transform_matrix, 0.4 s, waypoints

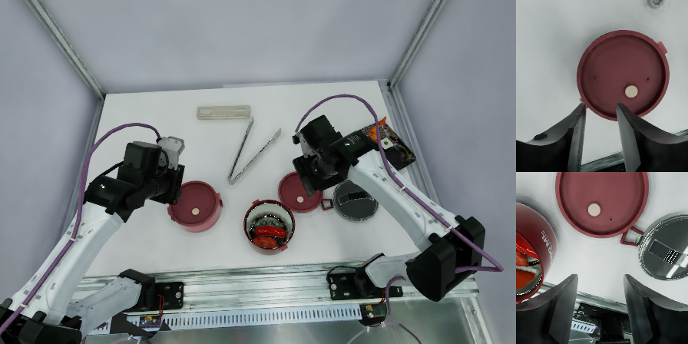R 241 -176 157, 28 11 -95, 38 -93 0, 50. L 250 210 169, 55 -20 -81, -36 -93 -1, 34. Camera -86 -7 876, 47 -2 -88, -5 -100 -1
right matrix: 0.883 0.378 0.277 0.241 0.361 -0.926 0.113 -0.176 0.299 0.000 -0.954 0.157; gripper: 0.050
left matrix: 0.756 -0.355 0.550 0.250 -0.291 -0.935 -0.203 0.210 0.586 -0.007 -0.810 0.169; gripper: 0.034

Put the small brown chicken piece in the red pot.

right matrix: 0.757 0.622 0.201 0.302 0.578 -0.780 0.240 -0.288 0.306 -0.065 -0.950 0.133; gripper: 0.048
left matrix: 0.754 -0.358 0.551 0.251 -0.295 -0.934 -0.203 0.211 0.587 -0.009 -0.810 0.169
